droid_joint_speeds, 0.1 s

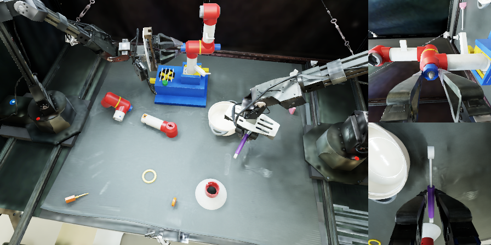R joints 2 -2 37 -5 56 118, -2 -181 62, 8 -5 -100, -38 -92 1, 11. L joints 41 6 50 35 -62 71, 215 64 206, 18 -98 1, -2 -1 -100, 25. Camera -426 -59 777, 53 9 -84, 15 -99 -2

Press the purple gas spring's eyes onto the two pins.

[0.01, -0.08, -0.33, -0.75, 0.60, -0.14, 1.00, 0.00, 0.00, 0.00, 0.00, -0.01, 0.00, 1.00]
